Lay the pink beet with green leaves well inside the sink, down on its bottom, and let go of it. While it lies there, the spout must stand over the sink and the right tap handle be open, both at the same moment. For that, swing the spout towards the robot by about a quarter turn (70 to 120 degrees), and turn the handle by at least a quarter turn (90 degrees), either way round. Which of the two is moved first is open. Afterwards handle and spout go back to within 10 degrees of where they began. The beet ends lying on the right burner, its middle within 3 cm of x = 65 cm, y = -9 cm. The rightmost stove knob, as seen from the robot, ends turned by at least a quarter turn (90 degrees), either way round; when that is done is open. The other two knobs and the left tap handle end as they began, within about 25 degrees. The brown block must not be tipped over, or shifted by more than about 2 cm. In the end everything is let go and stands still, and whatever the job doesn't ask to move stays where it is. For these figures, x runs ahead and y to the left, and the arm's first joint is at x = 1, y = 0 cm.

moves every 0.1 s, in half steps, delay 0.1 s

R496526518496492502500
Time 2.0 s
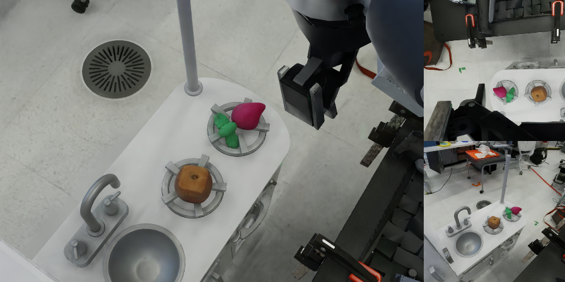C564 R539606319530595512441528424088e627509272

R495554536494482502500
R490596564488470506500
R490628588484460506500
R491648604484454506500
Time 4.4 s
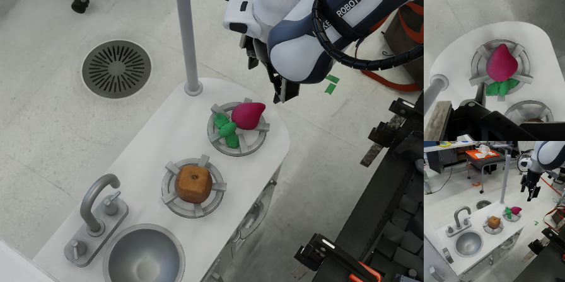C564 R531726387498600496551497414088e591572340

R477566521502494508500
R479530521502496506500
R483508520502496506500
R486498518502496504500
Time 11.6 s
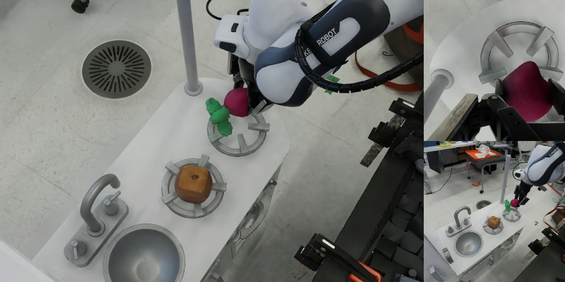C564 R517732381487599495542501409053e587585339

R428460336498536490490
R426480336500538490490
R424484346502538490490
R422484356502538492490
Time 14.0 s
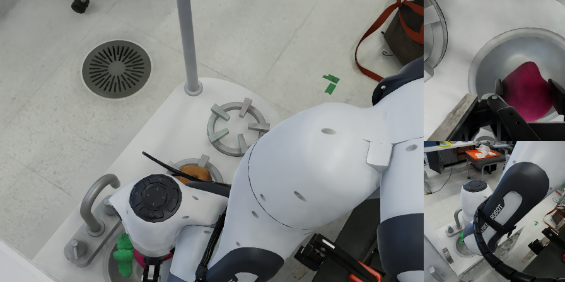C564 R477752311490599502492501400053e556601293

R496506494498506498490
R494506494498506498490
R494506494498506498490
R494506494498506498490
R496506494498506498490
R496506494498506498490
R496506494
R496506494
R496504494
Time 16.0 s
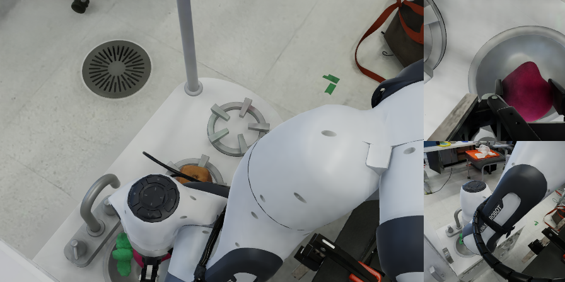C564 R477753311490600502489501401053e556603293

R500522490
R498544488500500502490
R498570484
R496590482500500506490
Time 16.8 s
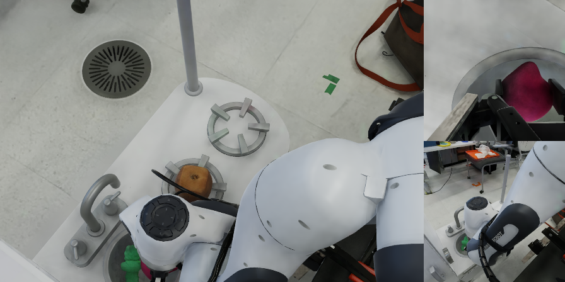C564 R479769308488599502489501401053e559618291

R490532500502500512490
R492524500502500510490
R492514500502500508490
R492508500
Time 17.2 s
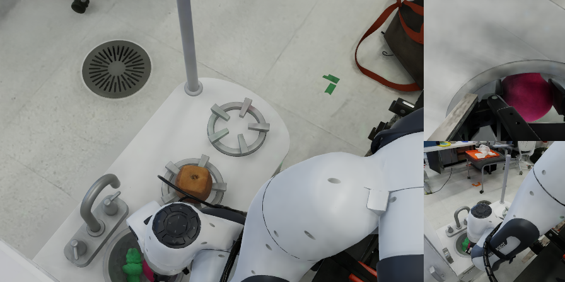C564 R479772308485599503489501401053e561623291

R494504500
R496502500
R496502500
hold
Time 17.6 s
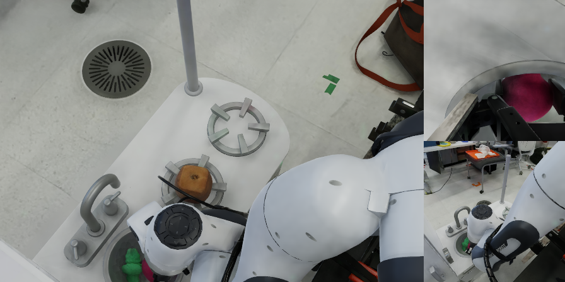C564 R478773308484599503489501401053e562624291

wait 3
R498502500500500502514
R498502500500500502514
R498500500500500500514
R500502500500500500508
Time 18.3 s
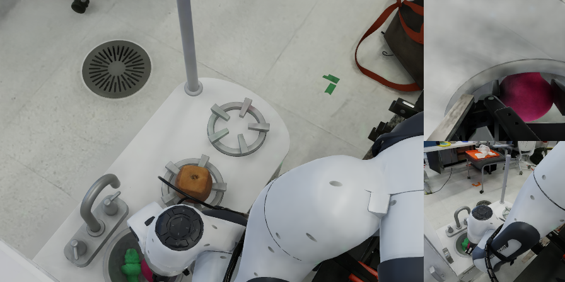C564 R478773308483598504489502401067e562624291

R504502498
R504502498
R504502498
R504502498
R504502498
R504502498
R504502498
R504476498498500498500
R504450500498502496500
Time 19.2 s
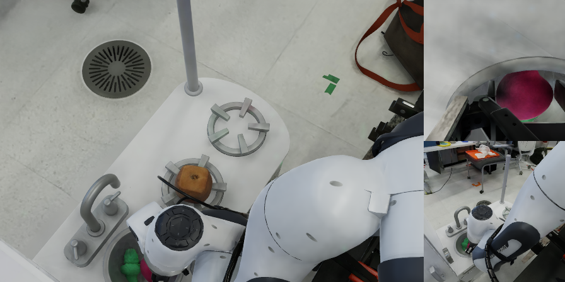C564 R478773308483598504489502401067e561623291

R504406502496502496500
R506364506496500494500
R504332516498490492500
R509316524500480492500
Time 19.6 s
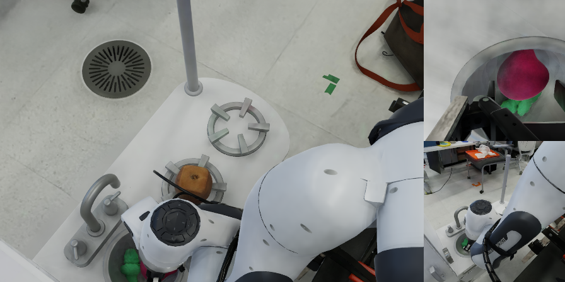C564 R474762310482598504489502401067e558613292

R509310536504464492500
R513314544506450494500
R513320550508440494500
R513324552510434494500
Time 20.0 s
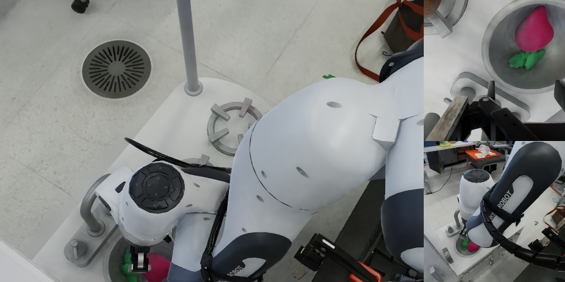C564 R468737318479598506508508401067e557592298

R494346560512430494500
R476366565514426496500
R450414569516428498500
R428458574518432500500
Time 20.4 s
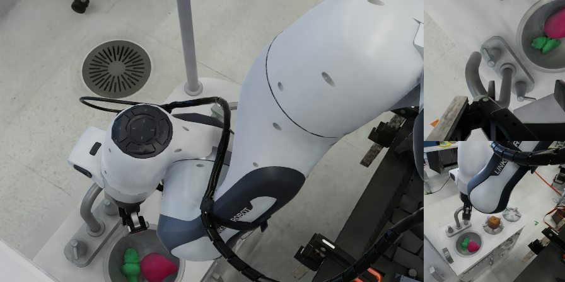C564 R463718328477597507540516410067e559581305

R439488556512450500500
R453506533508468500500
R472512515502480500500
R484510504500488498500
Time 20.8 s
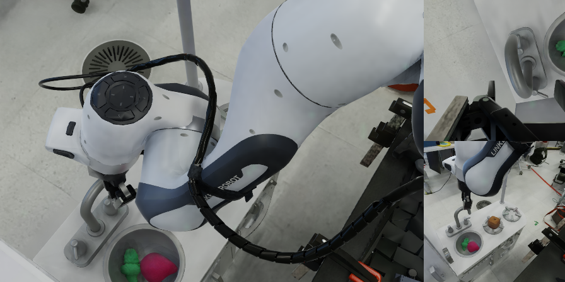C564 R456716335475596509556522420067e561583309

R490502500500490498500
R494496502500492498500
R496492502498494498500
R496492502498494498500
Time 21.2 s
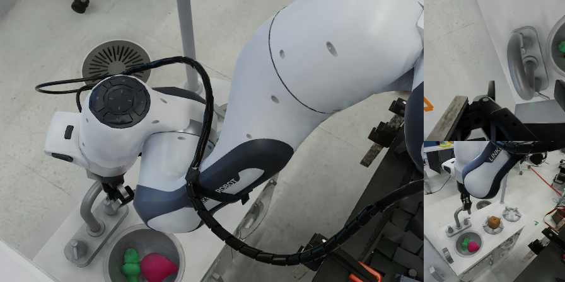C564 R455717335475596509557522421067e561586309

R498492502498494498500
R498492502498494496500
R498494502498494496500
R498492502498494496500
R498494502498494498500
R498494502498494498500
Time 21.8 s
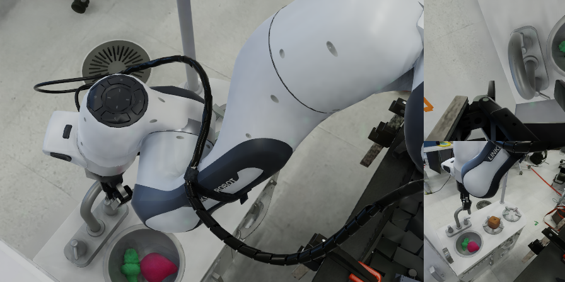C564 R455717335475596509557522421067e561586309

R500494502498494498500
R500494502498494498500
R498494502498494498500
R498494502498494498500
R498492500498494498500
R498492500498494498500
R498492500498494498500
R498492502498494498500
R500492502498494498500
R500494502
R500496502
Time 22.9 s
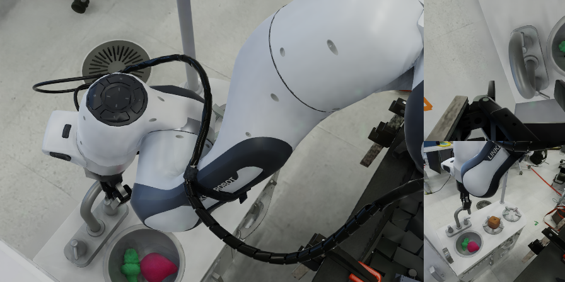C564 R455717336475596508558522421067e561586309

R500496500
R500496500
R500496500
R496514500
R494532502
R488552504
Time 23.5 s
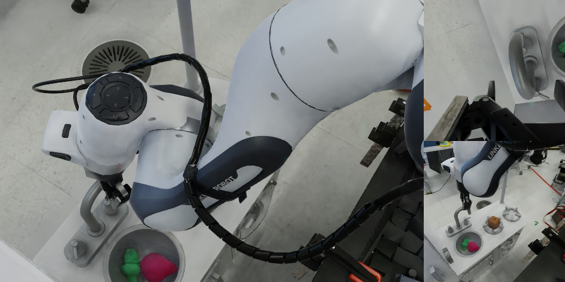C564 R455718336476597508559521422067e561588309

R482568504500496500500
R488564498494512502500
R494552490490528504500
R501532474484550508487
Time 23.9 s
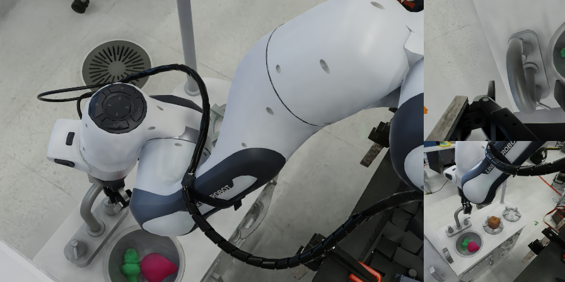C564 R456728335476597506553518418066e561595309

R505510462478568511487
R505498452476578511475
R513494446476582509484
R515490446474584507481
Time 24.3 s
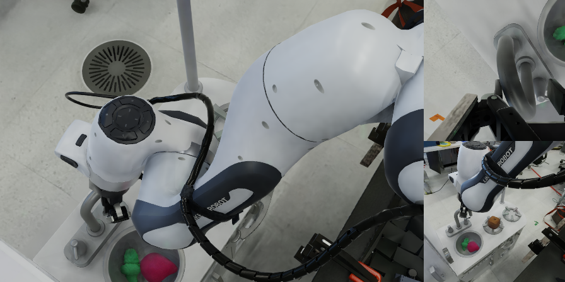C564 R455730330473596503524510404045e560597307

R513484448474584507491
R507480454472584505500
R503478460472584503500
R497478466472586503500
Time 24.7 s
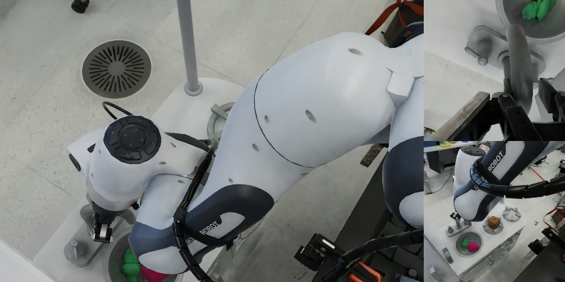C564 R454731321471596500478493403035e558596302

R491478470472586503500
R493480478480568501500
R496482486486550500500
R500484496494530500500
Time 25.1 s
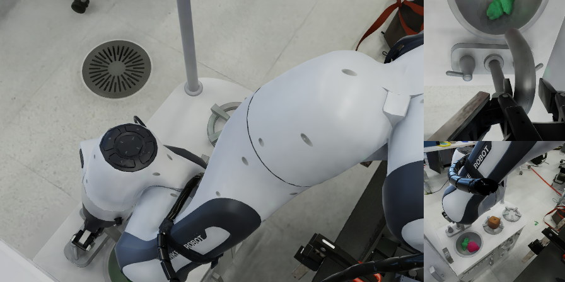C564 R452730317470595498451483415035e557596299

R502484504498518500500
R504484508500512500500
R504484508502508500500
R504484508502506500500
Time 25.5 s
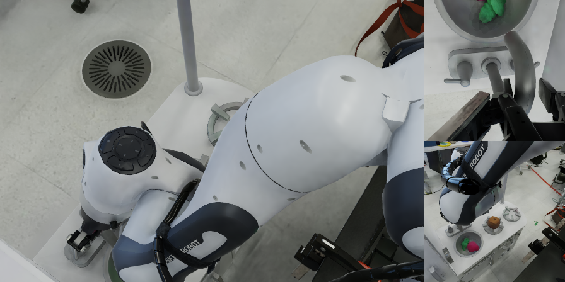C564 R452730317469595498447481417035e556596298

R504486508502506500500
R504486508502506500500
R504486508502506500500
R504486508502506500500
R504486508502506500500
R504486506
R506490500
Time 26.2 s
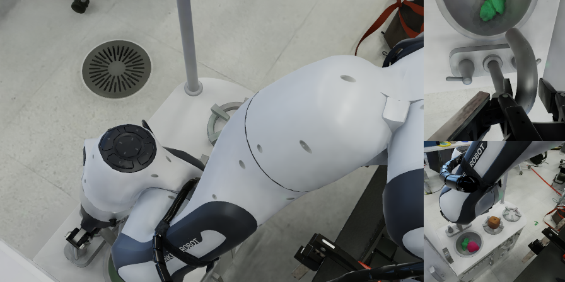C564 R451729318469595499445481418035e556595298

R506494496
R508498496
R508500498
R508502498
